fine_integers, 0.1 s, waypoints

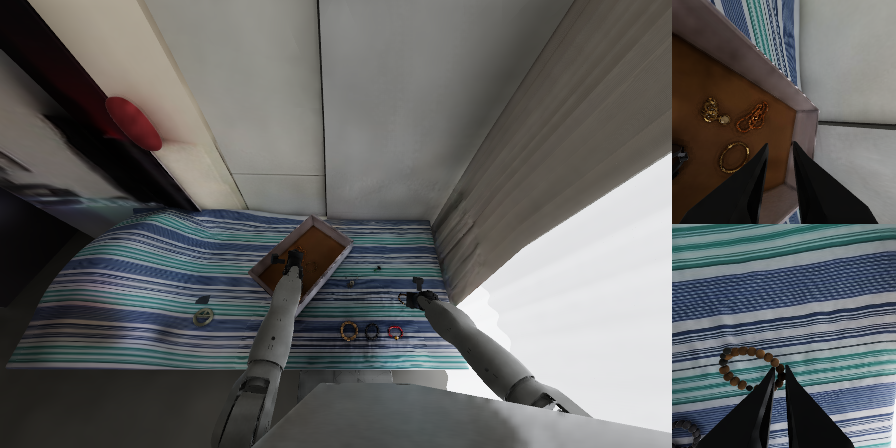R 428 -316 58, 27 -5 -96, -14 -99 1, 12. L 624 260 169, 80 16 -58, 60 -24 76, 29. Base. Camera 159 58 1052, 59 0 -81, 0 -100 0
42845,-31576,5824,30727,-2137,4279,1217,62418,25983,16906,18706,15910,10998,2938,0,0,0

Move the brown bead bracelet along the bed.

41400,-32259,6693,30868,-1897,4672,554,62439,25923,16920,18746,15892,10875,3066,-5,-1,1
